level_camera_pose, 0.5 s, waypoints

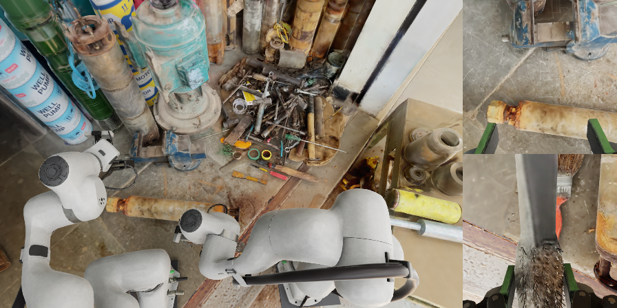R -100 1067 178, 8 100 -1, 17 0 98, 45. L -422 810 404, -4 87 48, 100 1 7, 86. Camera 1213, -1 88 48, 100 2 0
R475767295508600499517500598045 L394702351496587548600501507086

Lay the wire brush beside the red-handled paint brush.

R471786285505600499522500597005
